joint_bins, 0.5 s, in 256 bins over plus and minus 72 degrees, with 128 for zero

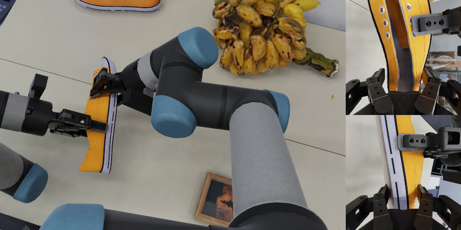R joints -171 -75 116 -125 -46 171, 437 123 177, -18 67 -72, -19 69 70, 46. L joints -190 -65 151 -214 -144 -37, 362 119 154, 22 -86 -46, -2 -48 88, 63. Camera 100 -140 941, 40 13 -91, 30 -95 0

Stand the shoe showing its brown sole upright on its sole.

124 134 136 128 152 114 24 122 97 133 172 151 137 68
